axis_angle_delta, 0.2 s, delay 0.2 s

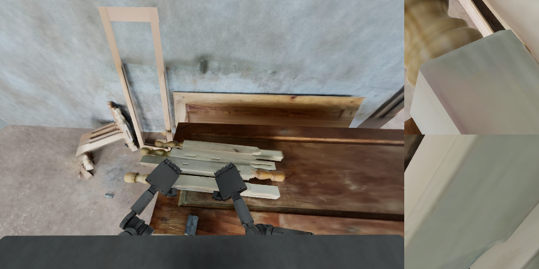R 367 -150 59, 8 -41 -91, -88 39 -26, 52, tips -106 -35 153, -140 -108 148, -109 -120 148, -52 -80 42, -35 -101 42. L 401 202 62, 19 37 -91, 96 12 25, 54, tips -109 43 150, -136 119 144, -104 127 144, -47 84 40, -29 104 41. Base. Camera 38 -1 846, 69 0 -72, 0 -100 0

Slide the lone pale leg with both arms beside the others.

right position: 0.1 0.0 0.0; gripper: 4.5; thumb: 0.0 -0.1 0.0; index: 0.0 0.0 0.0; ring: 0.0 0.0 -0.1; little: 0.0 0.0 0.0
left position: 0.2 -0.1 0.0; rotation: 0.54 -0.68 -0.49 0.1; gripper: 4.6; thumb: 0.1 0.0 0.0; index: 0.0 0.0 0.0; middle: 0.0 0.0 0.1; ring: 0.0 0.0 0.0; little: 0.0 0.0 0.0
base: 0.0 0.0 0.0
